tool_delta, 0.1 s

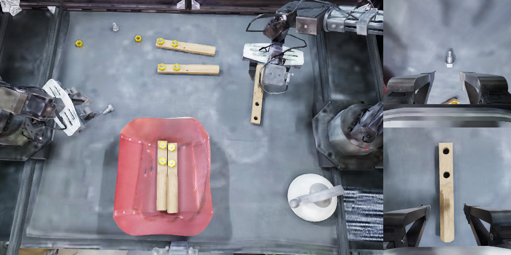R 206 756 386, -4 97 -24, -98 0 18, 47. L -268 755 296, 38 89 25, -57 1 82, 34. Camera 831, 0 95 30, 100 0 0

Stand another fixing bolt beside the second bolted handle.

R500500500500500500499 L496501504500500499501
